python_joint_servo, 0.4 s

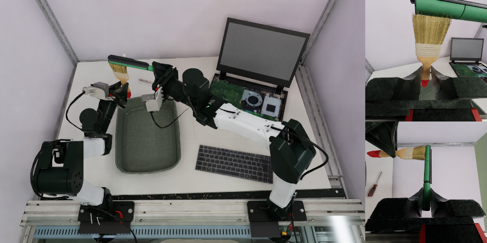R joints 48 101 80 22 -9 -89, 386 111 351, 55 84 1, 0 -1 100, 18. L joints -1 86 26 77 18 -8, 408 245 244, 90 -32 29, -35 -94 6, 24. Camera -181 -3 958, 51 3 -86, 0 -100 -3
right.servo_j([0.833, 1.769, 1.389, 0.385, -0.154, -1.557])
right.gripper.move(0.018)
left.servo_j([-0.015, 1.508, 0.455, 1.346, 0.314, -0.146])
left.gripper.move(0.024)

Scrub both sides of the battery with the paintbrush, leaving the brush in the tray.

right.servo_j([0.832, 1.769, 1.390, 0.385, -0.152, -1.553])
right.gripper.move(0.000)
left.servo_j([-0.150, 1.503, 0.450, 1.333, 0.283, -0.154])
left.gripper.move(0.000)
